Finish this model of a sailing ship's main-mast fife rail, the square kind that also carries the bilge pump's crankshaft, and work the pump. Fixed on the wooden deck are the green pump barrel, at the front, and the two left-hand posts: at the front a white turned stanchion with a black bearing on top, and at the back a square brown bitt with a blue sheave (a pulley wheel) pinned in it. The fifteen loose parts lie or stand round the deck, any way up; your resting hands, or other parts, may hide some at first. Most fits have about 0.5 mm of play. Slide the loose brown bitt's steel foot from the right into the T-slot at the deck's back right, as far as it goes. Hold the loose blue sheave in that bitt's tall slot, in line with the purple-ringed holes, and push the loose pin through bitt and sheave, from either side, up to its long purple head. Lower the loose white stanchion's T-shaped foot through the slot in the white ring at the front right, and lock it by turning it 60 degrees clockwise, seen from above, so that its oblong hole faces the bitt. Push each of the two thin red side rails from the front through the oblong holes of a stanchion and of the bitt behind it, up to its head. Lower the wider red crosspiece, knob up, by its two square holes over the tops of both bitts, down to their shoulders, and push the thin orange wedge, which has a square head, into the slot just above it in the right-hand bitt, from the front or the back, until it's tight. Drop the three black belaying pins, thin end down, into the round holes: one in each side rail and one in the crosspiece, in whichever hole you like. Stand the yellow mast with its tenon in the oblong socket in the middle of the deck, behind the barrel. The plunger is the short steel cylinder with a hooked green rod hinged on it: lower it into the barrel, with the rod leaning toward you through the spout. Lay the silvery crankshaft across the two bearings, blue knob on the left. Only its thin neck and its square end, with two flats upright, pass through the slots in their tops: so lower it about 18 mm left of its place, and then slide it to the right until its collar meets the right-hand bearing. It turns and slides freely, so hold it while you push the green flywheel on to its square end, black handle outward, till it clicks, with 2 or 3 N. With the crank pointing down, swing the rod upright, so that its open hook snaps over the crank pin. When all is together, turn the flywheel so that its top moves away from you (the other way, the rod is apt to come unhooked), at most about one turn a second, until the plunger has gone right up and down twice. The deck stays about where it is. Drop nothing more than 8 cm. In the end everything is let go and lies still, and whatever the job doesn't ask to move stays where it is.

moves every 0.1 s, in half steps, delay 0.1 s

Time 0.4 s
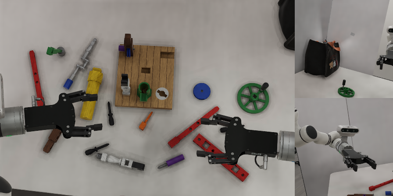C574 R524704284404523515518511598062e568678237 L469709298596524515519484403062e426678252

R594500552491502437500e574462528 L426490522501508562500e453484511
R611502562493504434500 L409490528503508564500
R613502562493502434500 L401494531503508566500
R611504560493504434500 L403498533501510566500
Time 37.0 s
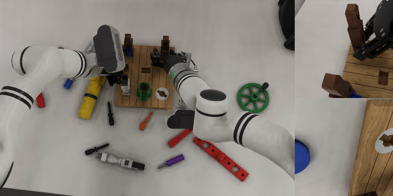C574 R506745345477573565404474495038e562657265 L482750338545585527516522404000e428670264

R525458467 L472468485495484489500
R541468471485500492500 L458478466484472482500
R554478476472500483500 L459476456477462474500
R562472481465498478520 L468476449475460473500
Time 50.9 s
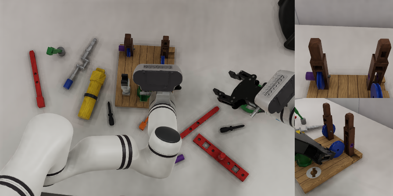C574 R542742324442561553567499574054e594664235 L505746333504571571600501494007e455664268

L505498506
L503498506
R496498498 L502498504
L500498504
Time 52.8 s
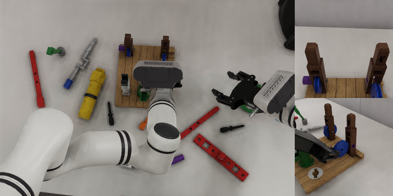C574 R542742324441561553567500575054e594664235 L505746335505571570600500493008e455662271

L504494516
L499496512
L500498504
hold
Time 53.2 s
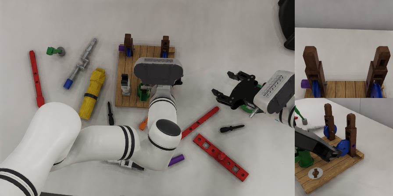C574 R542742324441561553567500575054e594664235 L506746336505571570600500492008e457659273

hold
L499498508
L500498516
L500498518
L502500514
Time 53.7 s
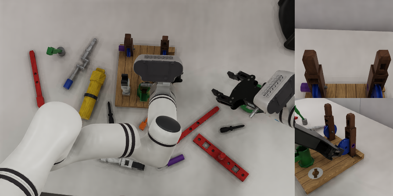C574 R542742324441561553567500575054e594664235 L506746338505571570600500492008e458658273

L503500510e513486505
L503500510e513484507
L502496514
L499496510
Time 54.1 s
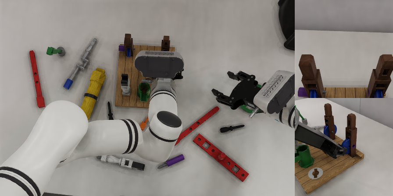C574 R542742324441561553567500575054e594664235 L506746340505571570600500492008e460657273

L501498508
L501500510
L501500506
hold
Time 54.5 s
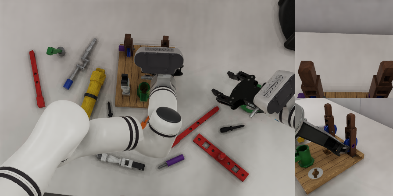C574 R542742324441561553567500575054e594664235 L506746342505571570600500492008e460656273

hold
hold
R496498502488506499500
R494498505476510499500
R495490513467514494500
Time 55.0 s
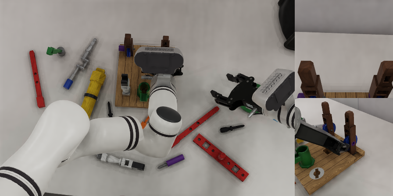C574 R541743323442565550569506572054e595661238 L506746342505571570600500492008e460656273

R498490514459522490500
R494480515458526488474
R491478513459530490474
R484478504459534494484
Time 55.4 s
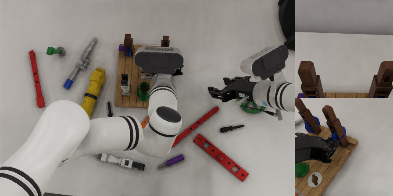C574 R539743323454581535583525551038e595645253 L506746342505571570600500493008e460656273

R481482492459540496500
R478484480462542498500
R475484475464544500500e473476525
R474486467466546500500e482486516
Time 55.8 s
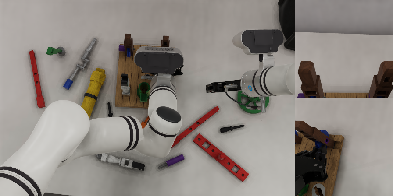C574 R535740320464591521593535511029e587633265 L506746342505571570600500493008e460656273

R475492456468546498500
R473490453468548500500
R475486454470550499500e489490507
R476486450470550499500e498498502
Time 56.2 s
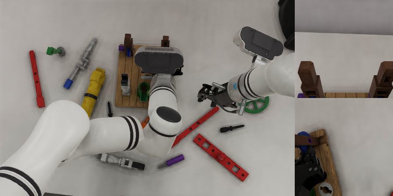C574 R530737311470595511588532466029e583629268 L506746342505571570600500493008e460656273

R477492440470550499500
R474492430470550501500
R472488429470548501500
R476488426468546500500e509510493
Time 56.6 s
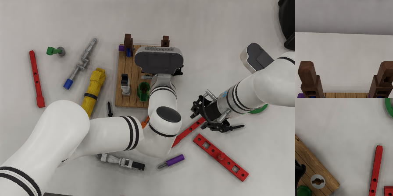C574 R525736298471596500566520428029e583628269 L506746342505571570600500493008e460656273

R476488424468544500500e513520491
R484498431474532499500
R486498449480520500500
R493498477490510501500
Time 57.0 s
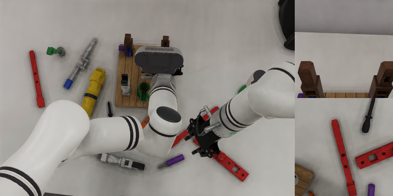C574 R521733284470595489542503410029e584629268 L506746342505571570600500493008e460656273

R499500490
hold
hold
hold
